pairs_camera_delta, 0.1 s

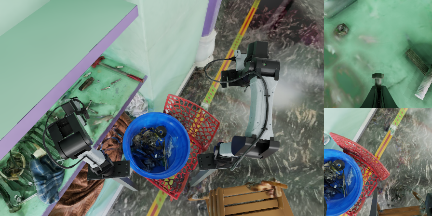R 310 -118 795, -3 1 100, 100 -5 3, 98. L -477 31 1037, -39 -15 91, 89 -33 33, 6. Camera 946, -1 -49 -87

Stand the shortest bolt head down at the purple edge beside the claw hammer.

R: position x=+0 y=+0 z=+0 | L: position x=+27 y=-24 z=-43 rotation rx=-3.9 ry=-5.9 rz=+12.5 grip=-6
